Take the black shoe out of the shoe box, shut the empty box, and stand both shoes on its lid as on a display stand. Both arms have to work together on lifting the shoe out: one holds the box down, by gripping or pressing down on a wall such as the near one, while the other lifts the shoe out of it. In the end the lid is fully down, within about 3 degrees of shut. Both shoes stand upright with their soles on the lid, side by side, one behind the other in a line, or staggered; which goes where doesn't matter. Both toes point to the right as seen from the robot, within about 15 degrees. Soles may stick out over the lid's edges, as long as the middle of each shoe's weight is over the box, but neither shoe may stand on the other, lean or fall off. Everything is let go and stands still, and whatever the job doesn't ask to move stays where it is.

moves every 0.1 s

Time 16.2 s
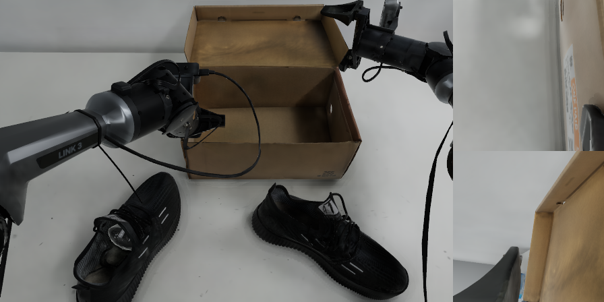C552 R552601415421510560524596517099 L483621360502583556600499498011

R494466486531494478500 L499502499
R492466482532493477500 L499502499
R491468477532492476500 L499502499
R491469473532492475500 L499502499
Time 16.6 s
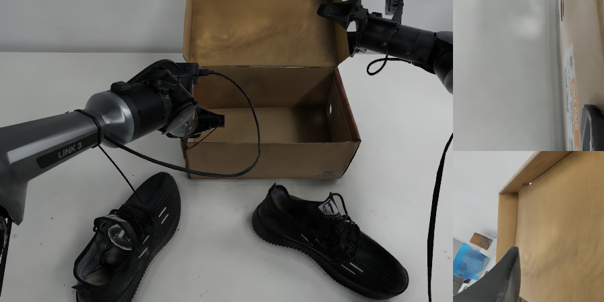C552 R550594410419511558544577547100 L482621360502583556600499499011

R491473470530492474500 L499501499
R491476469528492473500
R492479469526492474500
R493481469524492475500
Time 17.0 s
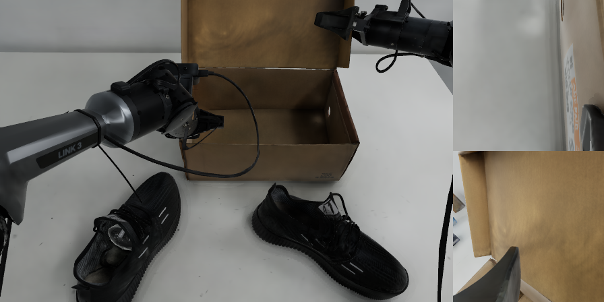C552 R548589401418518555557545569100 L482621360501583556600500498011

R495482470521492477500
R497484470520493478500
R498485471517493481500
R500487473516493482500
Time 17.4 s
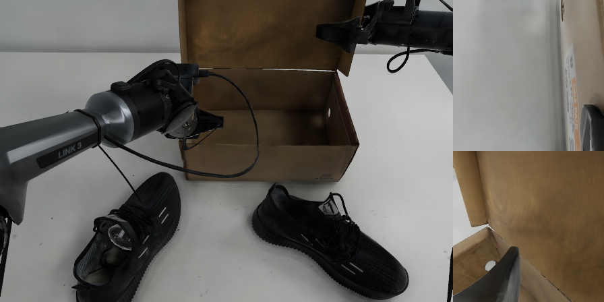C552 R547584393419526553558516580100 L482621359501583555600501498011

R504490474514494484500
R506492475514495484500
R523495483510499486500
R538498492507504488500
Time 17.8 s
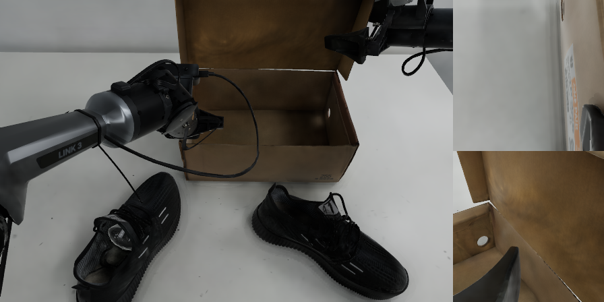C552 R550582387421531553555498583100 L482621359501583555600501498011

R543499498505506492500
R540500500504506494500
R524499499502503496500
R511497498501501497500
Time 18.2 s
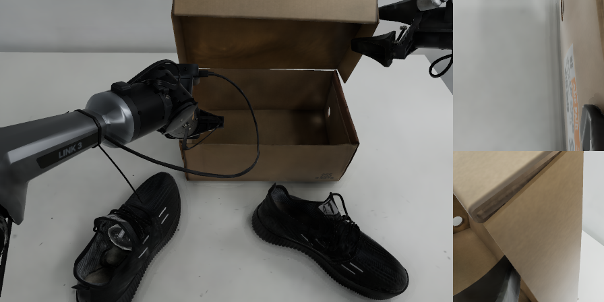C552 R563583387427534559560490579100 L482621359501583555600500498011

R504496498
R502495498
R502494498
R502494498
R501494498
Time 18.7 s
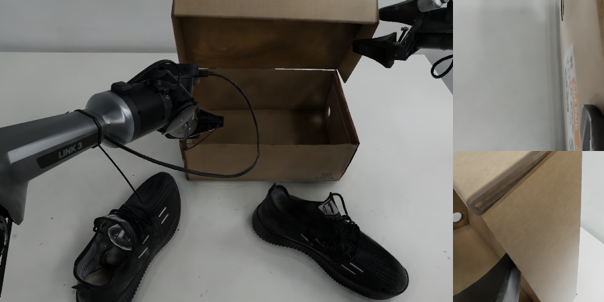C552 R563583387428535559560489579100 L482621359501583556600500498011

R501495499
R500496499
R500498499
hold
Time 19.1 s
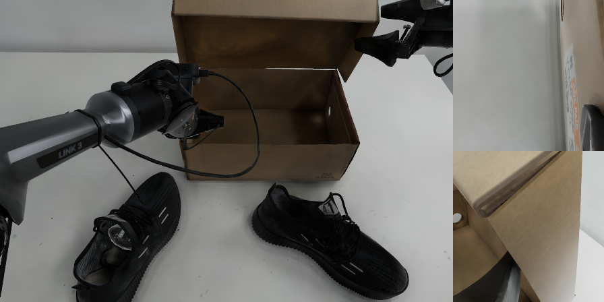C552 R563582387428535560560488579100 L482621360501583556600500498011

hold
hold
hold
L500500500500501500540
L500500500500501501540
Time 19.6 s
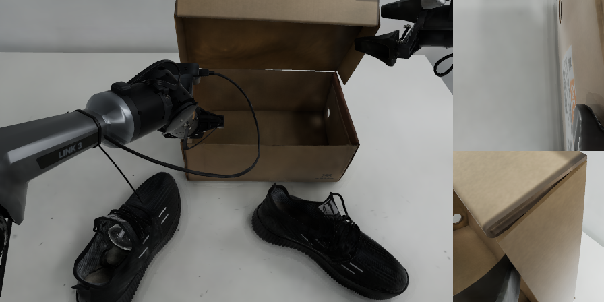C552 R563582387428535560560488579100 L482621360502583556600499498030

L499501500499500501540
L497502499499500501540
L497501499499500501540
L498502499499500502529
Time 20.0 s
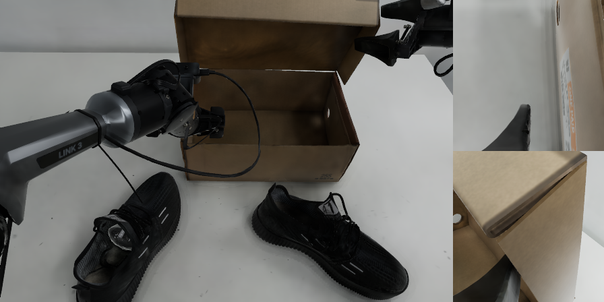C552 R563582387428535560560488579100 L483621360502582557600499498092

L498502499499500501513
L498502499
L498501499
L499501499
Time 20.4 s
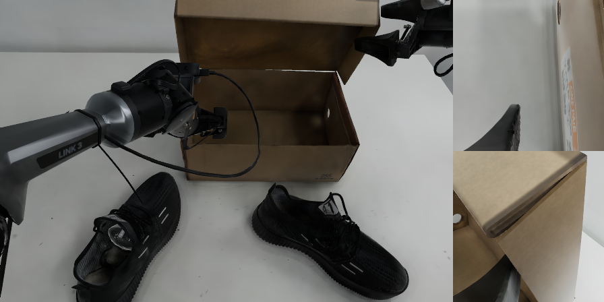C552 R563582387428535560560488579100 L482621360502583556600500498099

hold
L499490493
L499480488
R500506493499500499500 L498465479
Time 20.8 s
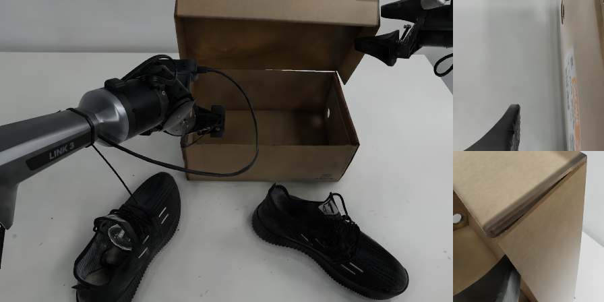C552 R563582386428535559560489579100 L481617358501583556600500498099

R500512485497499497500 L500455472
R500520478494499497500 L496452461500502501500
R501525474493499497500 L491452454501504502500
R501534469490500500500 L484462443502507504500
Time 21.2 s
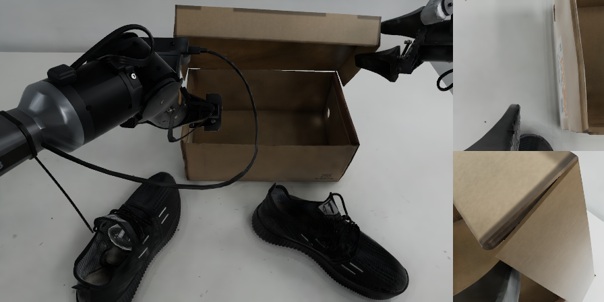C552 R563588379428540557559493580100 L479600346502582557600501496099

R501540467489502503500 L479474434503509505500
R501544469487504508500 L476489429503510506500
R502545473486506512500 L474498429503510507500
R502542479486508513500 L472511431504510508500
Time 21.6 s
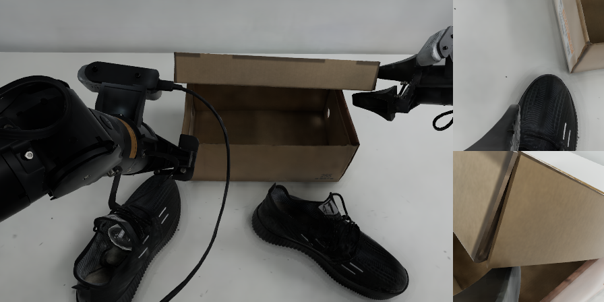C552 R563602368427543553562511577100 L472595321504580560598507484099

R502539482486509513500 L471520433505509508500
R501534486487509512500 L470529443506509507500
R502532489488509512500 L471534452507508505500
R507526490490507509500 L477531466507507504500
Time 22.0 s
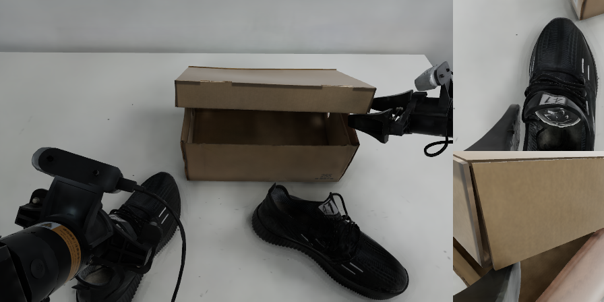C552 R564612362426541553566530569100 L463603301505577564595516473099

R511520489492506507500 L482525477506505502500
R521505483495506502500 L489514489505503501500
R528494477497507499500 L495506497503501501500
R532484469495506494500 L498502500
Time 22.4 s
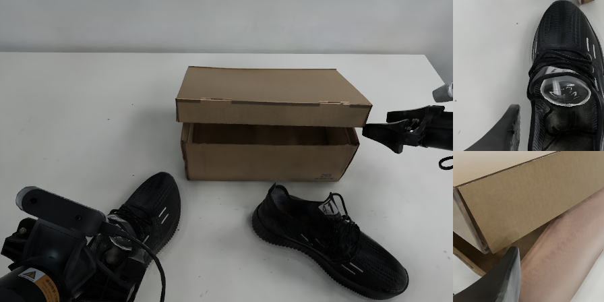C552 R572613357431543558572534561100 L460608297508574567594518470099

R532481462492505491500
R522486456483503486500 L499502500
R512492452475502482500 L499502501
R503497450472504478500 L499501501
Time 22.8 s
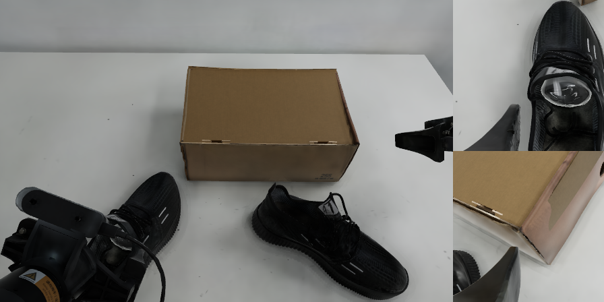C552 R579606343442563551580531552100 L460608297507573568594518470099

R501497452473506475500
R495498453477506472500
R493499455480507470500
R489500456487505469500
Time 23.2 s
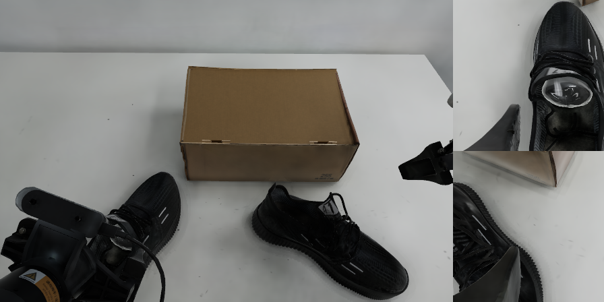C552 R576604326468589533589516543100 L460608297507573568594518470099

R485501457493502468500
R480503459500497470500
R478505461506493473500
R475506466512487479500
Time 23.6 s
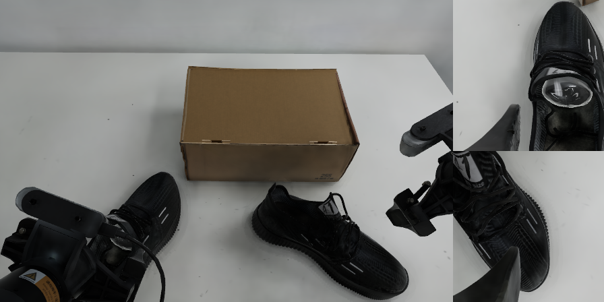C552 R569604311494595529588491547100 L460608297507573568594518470099

R473505470516483483500
R470505475519479489500
R468504478520476494500
R467504480520474499500
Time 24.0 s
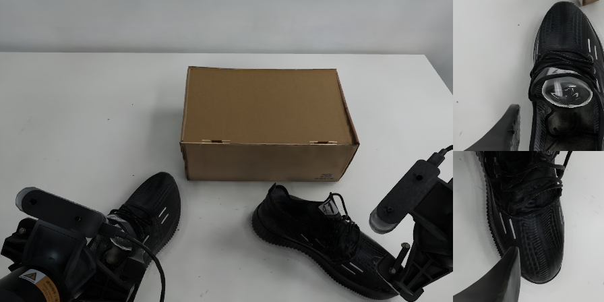C552 R559606299499588548568466565100 L460608297507573568594518470099

R466504481520473502500
R471503486516478503500
R476502491512483503500
R485500496507490502500
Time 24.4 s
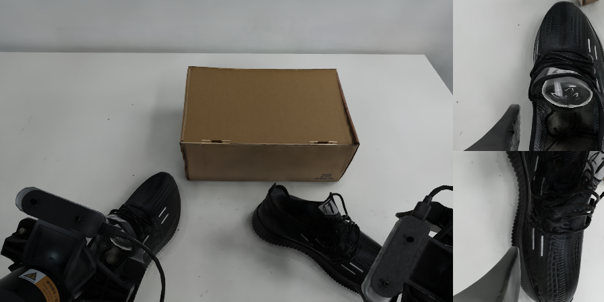C552 R551607293485579559553456573100 L460608297507573568594518470099

R491500499504494502500
R494500500503497501500
R495501501502498501500
R495501501
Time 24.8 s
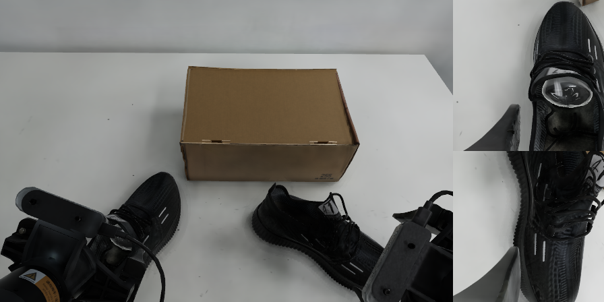C552 R550607293482578560552455573100 L460608297507573568594518470099

R496501501
R496500501
R497500500
R498500500
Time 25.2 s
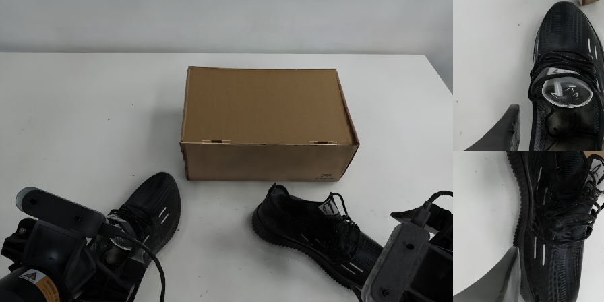C552 R550607293481577561552455573100 L460608297507573568594518470099

hold
hold
hold
hold
R498507505 L499499502497500502500
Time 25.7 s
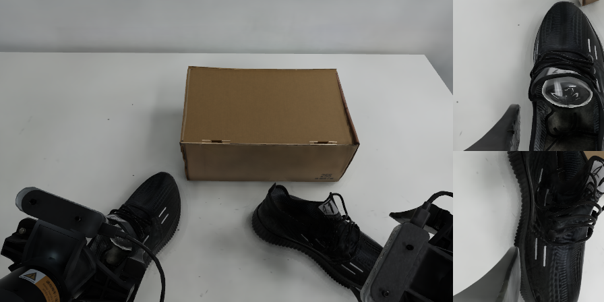C552 R549607293481577561552455573100 L459608297507573568594519470099

R495514511 L498498504495500505500
R492522518 L500511510495501505500
R489529524 L502527514496501504500
R489533526 L505537516
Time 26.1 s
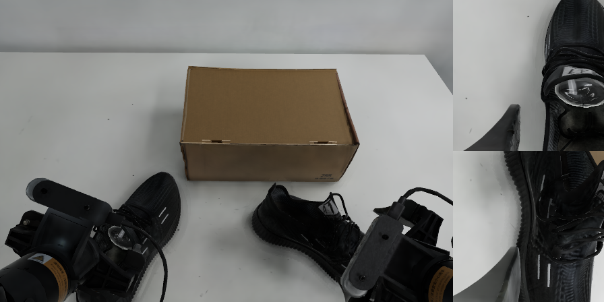C552 R547614299481577561553455572100 L458612300502577564593523471099

R489533526 L507540516
R490530524 L507535515
R491528523 L507532514
R494523518 L506526511
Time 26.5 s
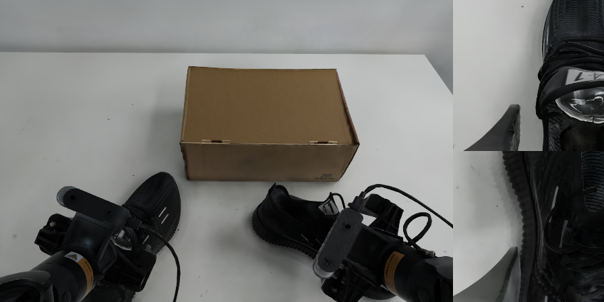C552 R544625307481577561550455573100 L458624305501577564592524470099

R496518514 L505522509
R498513511 L504517507
R500511509 L504514505
R501508506 L503510503
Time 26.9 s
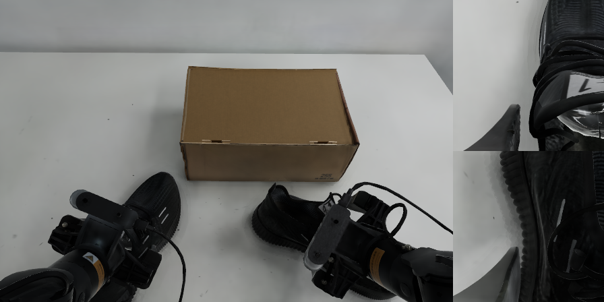C552 R542629310480577561550455574100 L459630308502577564592524469099

R502505503 L502506501
R502503501 L502504500
R503503501 L501503499
R503503501 L501503499
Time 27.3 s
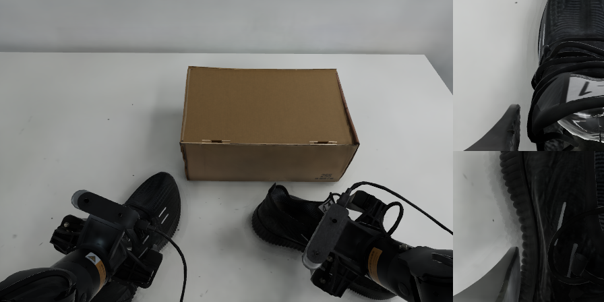C552 R542629311480577561550455574100 L459630308502577564592523469099

R503503501 L501503499
R503502501 L501503499
R502501501 L501502499
hold
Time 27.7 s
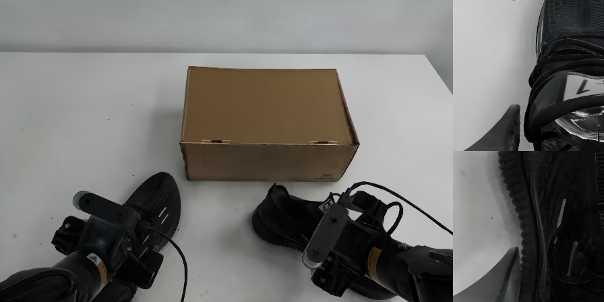C552 R542630311480577561551455574100 L459631308502577564592523469099

hold
hold
hold
R500500500500500499460 L500500500500500499460
R500500500500500499460 L500500500500500499460
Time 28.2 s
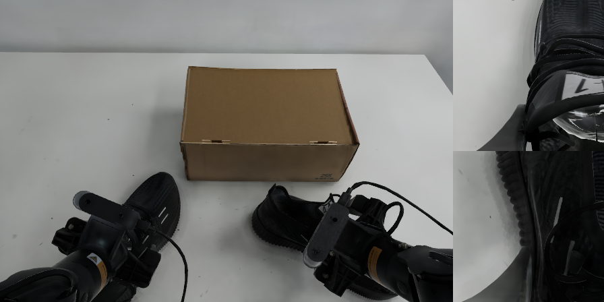C552 R543630311481577561551455573084 L459631308503577564592522469090

R499500500500499500460 L500500500500500500460
R499500500500499500460 L500500500500500500460
R498500499500499500460 L500500500500500500460
R499500499500499499460
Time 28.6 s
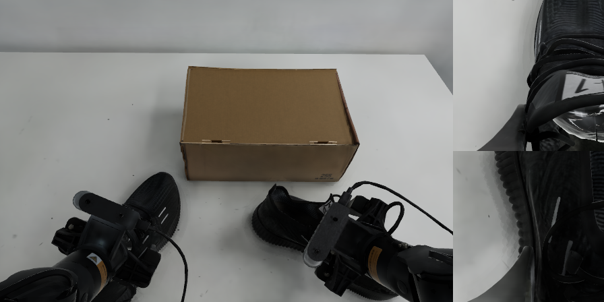C552 R543630311482577561552455573082 L459631308503577564592522469090

hold
hold
hold
hold
R499495500
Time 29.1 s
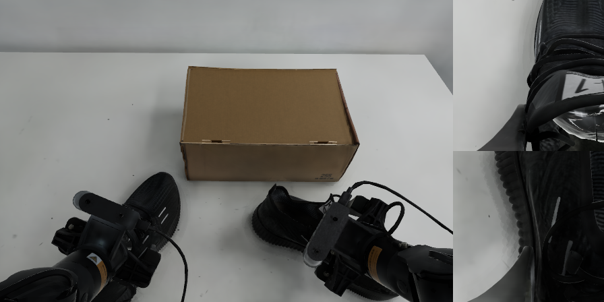C552 R543630311482577560551455573082 L459631308503577564592522469090

R499490500
R499482500
R500474500
R500455503
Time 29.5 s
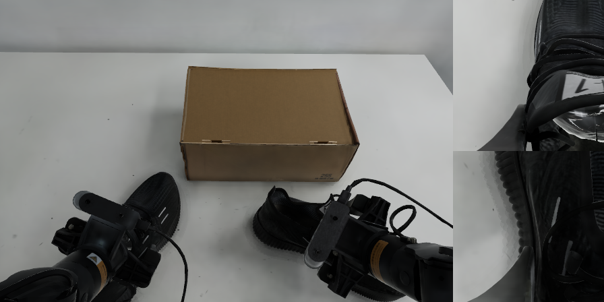C552 R543626310483579558549455575082 L459631308503577564592522469090

R499439504503502503490
R498425503502502503490
R499418502502501503490
R499414502501500503490
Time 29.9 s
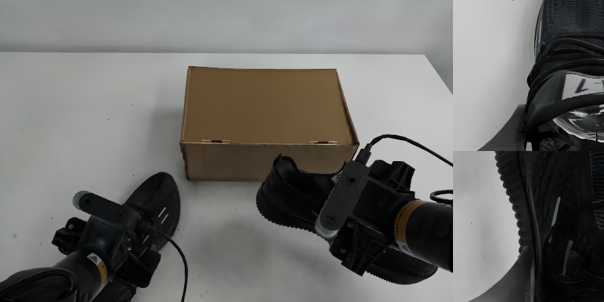C552 R543605311484579559549455574082 L459631308503577564592522469090

R499413503502500503490
R497426519502497503490
R496439535503494503490
R492462553503490502490
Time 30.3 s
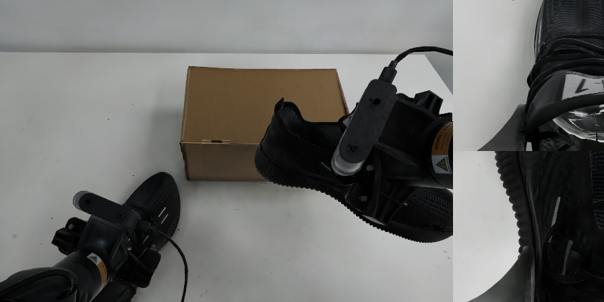C552 R541584318480580557545456578082 L459631308503577564592522469090

R489478564503487502490
R486486574504485503490
R484485582506484504490
R483483586507483505490
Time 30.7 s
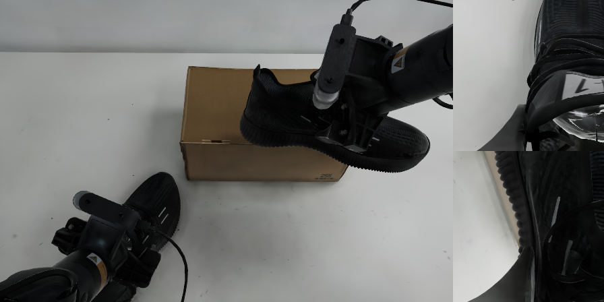C552 R536586341471582549530459586082 L459631308503577564592522469090

R484481587508483505490
R486482580507485504490 L500494498
R488483572505486504490 L500489497
R490490561505489504490 L500477496
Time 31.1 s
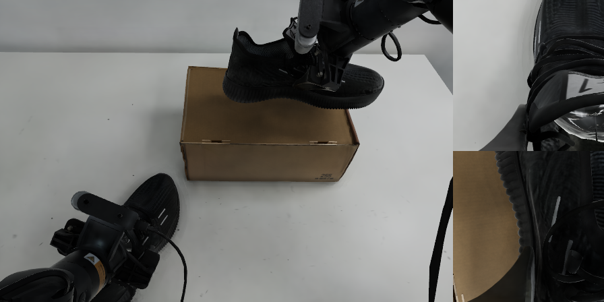C552 R530587369460580544514458590082 L459630307503578563593522469089

R492496553506490504490 L500466496501501500460
R495505534505494503490 L501447498502501499460
R498510517503497502490 L502435498503502498460
R501508506503500503490 L503428497502503497490
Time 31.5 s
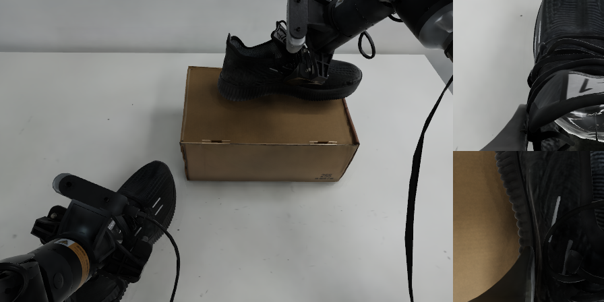C552 R528596379456581539505459591082 L459615305503578563593521469089

R502503503504502504490 L502426495502503497490
R503495503505503504490 L502429495502504497490
R503492500505503503490 L502432495502503497490
R503494499504503503490 L502445496502503498490
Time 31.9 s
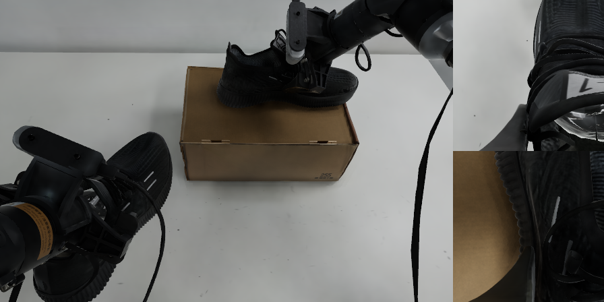C552 R528599378455580541505457590082 L460595304506578563593519467089

R504495498503503503490 L501455496502503498490
R503494499502503502490 L501471498502502498490
R503494500501503502490 L501481499502502498490
R503494500501503502490 L502487500503502498490
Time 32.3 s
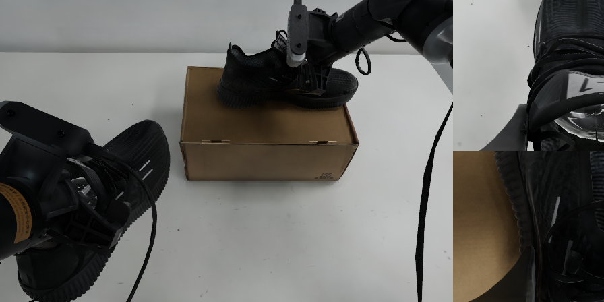C552 R528599378455578542506455589082 L459589304506578562592519466089

R503494500501503502490 L502488500503502498490
R503494500500503502490 L502488501503501498490
R503494500 L502488501503502498490
R503494500 L501490501503501498490
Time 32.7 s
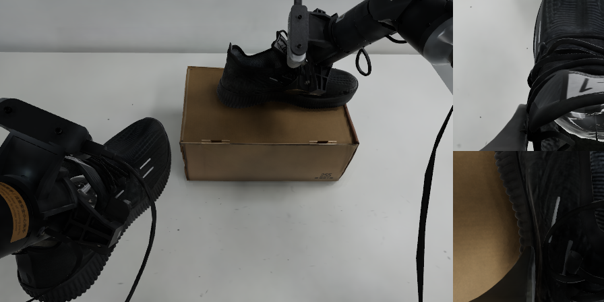C552 R528599378454578543506455589082 L460587304508578563592519466089

R502495500 L501493501
R502495500 L501496500
R502495501 L500498501
R501495501
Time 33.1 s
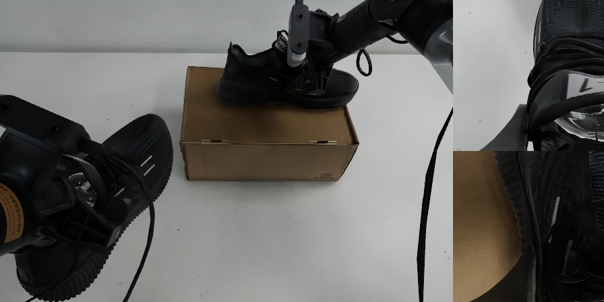C552 R529599378455578543508456589081 L460586303509577563592518465089

R501496501
R501496500
R500496500
R499497500
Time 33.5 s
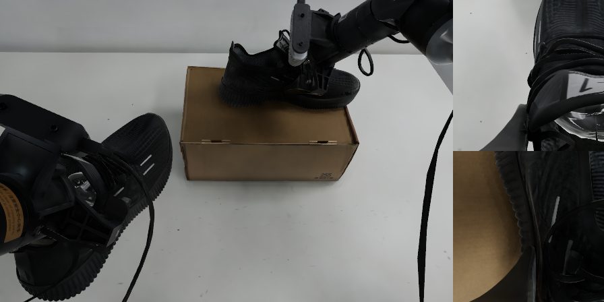C552 R529599378455578543509456590081 L460586304509577564592518465089

R499497500
R499497500
R499497500
R499497500
R499498500
R499498500
hold
